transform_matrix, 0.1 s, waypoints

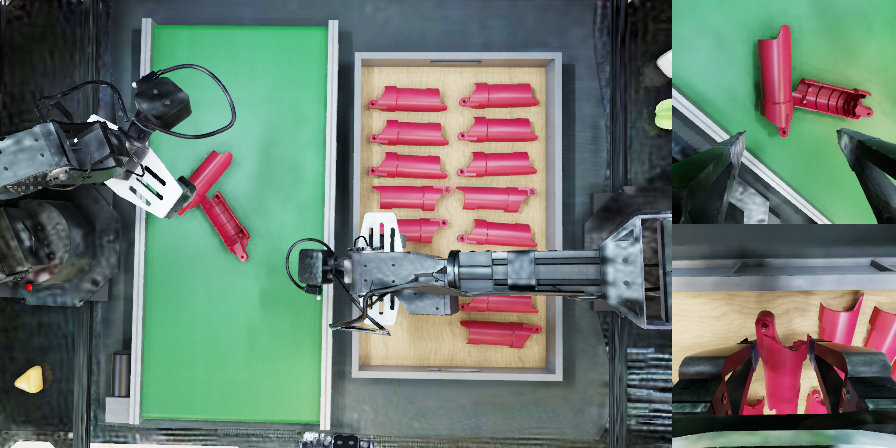R -28 -65 55, 0 -19 -98, 100 -1 0, 40. L 89 244 160, 1 -20 -98, -61 -78 15, 64. Camera 10 -1 885, 3 3 -100, 2 -100 -3
right matrix: 0.005 1.000 -0.003 -0.028 0.982 -0.005 -0.187 -0.065 -0.187 -0.002 -0.982 0.055; gripper: 0.040
left matrix: 0.792 -0.610 0.012 0.089 -0.596 -0.778 -0.200 0.244 0.131 0.152 -0.980 0.160; gripper: 0.064

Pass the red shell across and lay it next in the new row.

right matrix: -0.003 1.000 -0.004 -0.029 0.977 0.003 -0.213 -0.072 -0.213 -0.004 -0.977 0.042; gripper: 0.000
left matrix: 0.788 -0.616 -0.002 0.088 -0.606 -0.775 -0.179 0.247 0.109 0.142 -0.984 0.151
